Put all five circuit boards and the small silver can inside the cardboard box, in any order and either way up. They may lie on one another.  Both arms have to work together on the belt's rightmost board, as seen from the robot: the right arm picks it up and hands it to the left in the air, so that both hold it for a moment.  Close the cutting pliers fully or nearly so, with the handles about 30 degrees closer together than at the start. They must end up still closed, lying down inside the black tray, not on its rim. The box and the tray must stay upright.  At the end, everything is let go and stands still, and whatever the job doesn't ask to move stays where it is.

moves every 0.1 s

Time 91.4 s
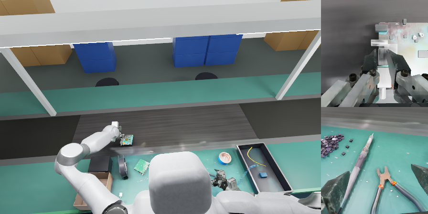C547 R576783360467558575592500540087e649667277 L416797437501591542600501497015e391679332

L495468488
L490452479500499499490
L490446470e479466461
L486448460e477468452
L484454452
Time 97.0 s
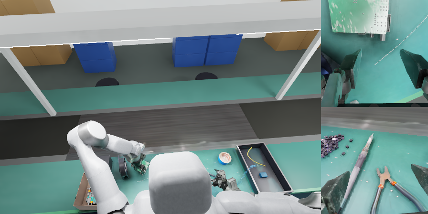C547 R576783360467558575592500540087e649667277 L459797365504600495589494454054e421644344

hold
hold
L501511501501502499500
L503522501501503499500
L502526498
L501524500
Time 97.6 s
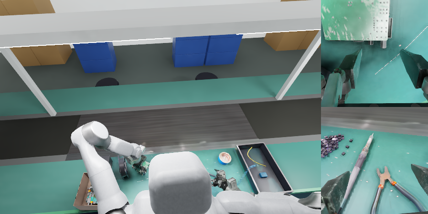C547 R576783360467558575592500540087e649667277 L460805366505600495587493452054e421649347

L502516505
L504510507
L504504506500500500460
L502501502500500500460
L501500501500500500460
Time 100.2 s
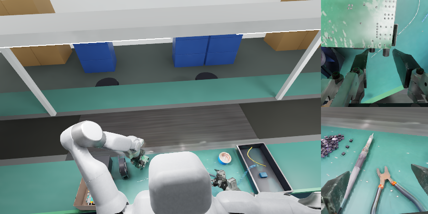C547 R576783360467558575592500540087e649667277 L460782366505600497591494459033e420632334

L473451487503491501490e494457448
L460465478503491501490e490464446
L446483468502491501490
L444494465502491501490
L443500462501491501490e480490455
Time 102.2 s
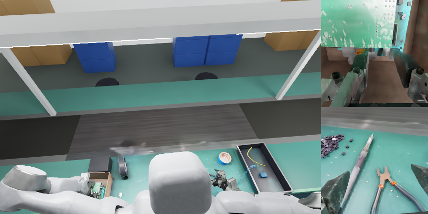C547 R576783360467558575592500540087e649667277 L392795323500600507600500500033e390633290

L498500502
L498500501
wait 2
L499500501500500501516
L499499501500500500516
L501498500500500500514
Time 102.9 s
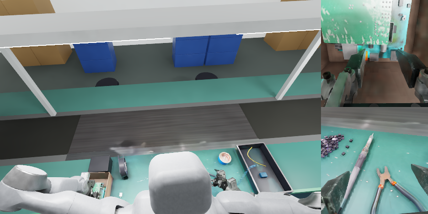C547 R576783360467558575592500540087e649667277 L391794323500600507600500500045e391632290

L500497499500500500506
L502486500
L505476500
L512460502
L520450503
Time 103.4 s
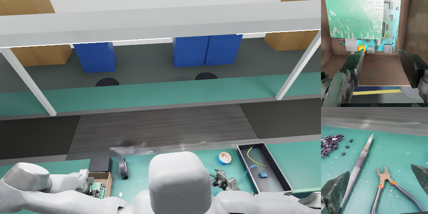C547 R576783360467558575592500540087e649667277 L394782324500600507600500500048e398624287

L534454507502500500500
L545462510
L555485510501502500494
L556503512501502500494
L552529506499502499495
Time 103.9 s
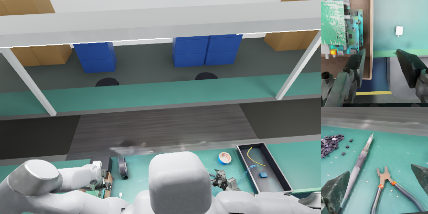C547 R576783360467558575592500540087e649667277 L415773331498600510600502501043e408617287

L543545505
L531554501
L522554499499501498500
L511542499
L507530498
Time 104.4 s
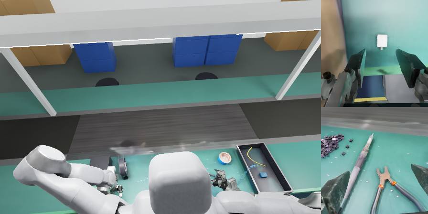C547 R576783360467558575592500540087e649667277 L426796333499600509600501499043e394637309

L503514500e491518508
L501505499e494508500
hold
hold
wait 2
L501510502501501500500
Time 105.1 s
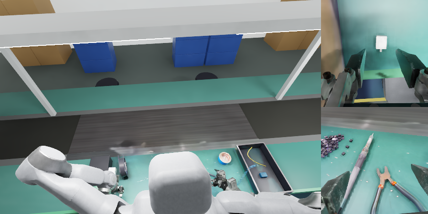C547 R576783360467558575592500540087e649667277 L427799333499600509600501499043e391642311

L502520503
L502522500
L502519500
L501516501
L500515500
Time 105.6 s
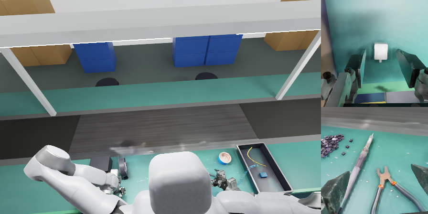C547 R576783360467558575592500540087e649667277 L427808334500600510600501498043e389650317

L500509500500501500460
L500503499499501500460
L500500500500500500468
L501500501500500500484
L501500500500500500484
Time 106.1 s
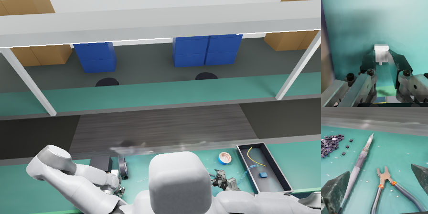C547 R576783360467558575592500540087e649667277 L427809334500600510600501497017e389652318

L500500499500500500484
L500489499
L500477499
L501469500e501472474
L501467500e502471471
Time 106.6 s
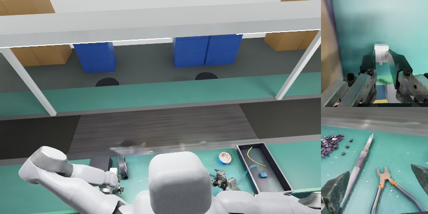C547 R576783360467558575592500540087e649667277 L427802333499600509600501497017e390645313

L502479501
L501492501
hold
hold
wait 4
L497484501500506500490
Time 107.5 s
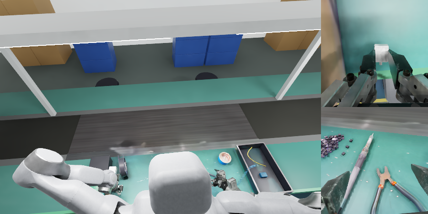C547 R576783360467558575592500540087e649667277 L427796333500600509600500496017e392639307

L494468502500513500490
L484450507501519500490
L475440508500523500490
L457449513501524501490
L445462518502525502490
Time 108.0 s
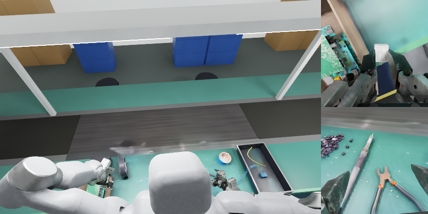C547 R576783360467558575592500540087e649667277 L416773335505600507589499455017e403620290

L435487519502521502490
L431506521502518501490
L443529514500514500490
L456542511500511501490
L476540505499507500490e471534518
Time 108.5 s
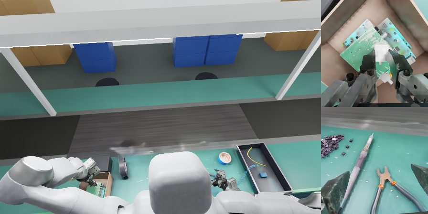C547 R576783360467558575592500540087e649667277 L390782341506600506573500431018e396627293

L487532504500504500490e477529510
L495524504
L498520502
L500511502
L500504502
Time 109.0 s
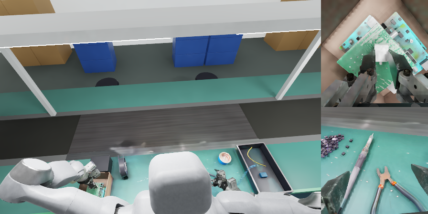C547 R576783360467558575592500540087e649667277 L388792341507600506571500429018e389636296

L499501503
L499501502
hold
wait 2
R504510499491497496500 L500499501500500500516
R507519498482494492500 L500499500500500500516
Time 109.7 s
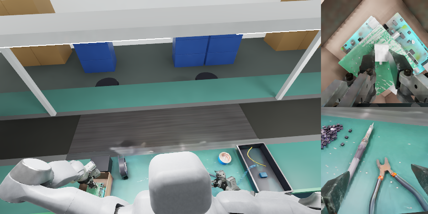C547 R577788358468567567590501543087e649667277 L388792342506600507571500429023e389636296

R509520504477492488500 L500498500500500500514
R509523505474490485500 L500497500500500500505
R506516509479491488500 L500487500
R504511512485493491500 L500477499
R502505509493496495500 L500463502502500498500
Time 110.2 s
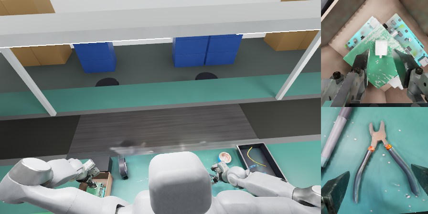C547 R582799357479593532584500554087e650675281 L388785342507600507571500429032e392632293

R499499509 L501453503504500496500
R500499503 L499452507508500492540
L500455510512500488540
L496467507511499489540e499498461
Re500496504 L495477505508498492528e497501471
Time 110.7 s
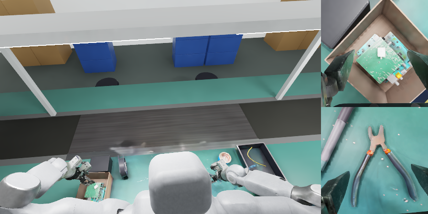C547 R581798358480593532584500555087e651676282 L389765346522595522570500429076e397624278

Re500496504 L498489502504499496516
R500501498 L498496501501500499508
hold
hold
hold
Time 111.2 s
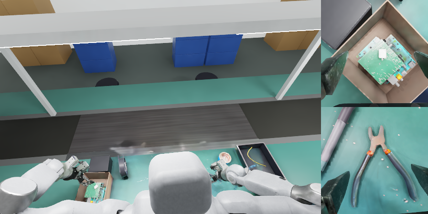C547 R581799358480593531584500555087e650675283 L388763346524594524571500429088e397624275

hold
hold
hold
R500510501
R500520502500502500500
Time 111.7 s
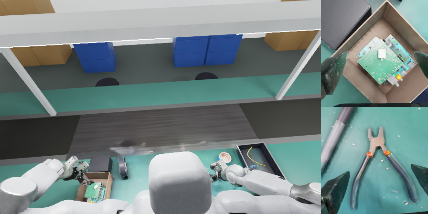C547 R581800359480592532584499554087e651676285 L388763346524594524570500429088e397624275

R500524501
R499521499
R499518500
R499516500
R499510500500500500460
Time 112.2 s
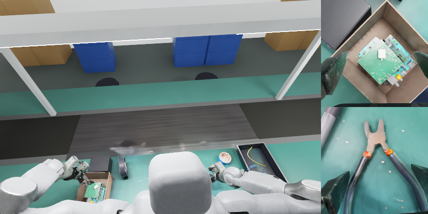C547 R581809360480593532585500553083e651682289 L388763346524594524570500429088e397624275

R500505499500500500460
R501502499500500500460
R496501495499499501460
R494501494498499501460
R496501494498499501460
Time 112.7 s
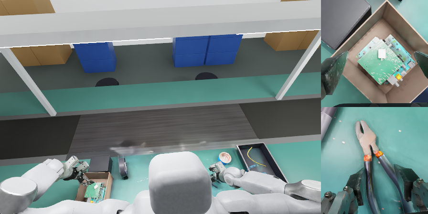C547 R582809360481592533585499553042e651682289 L388763346524594524570500429088e397624275

R498501497499499501460
R498501497499499501460
R498489498
R498477498
R499467503
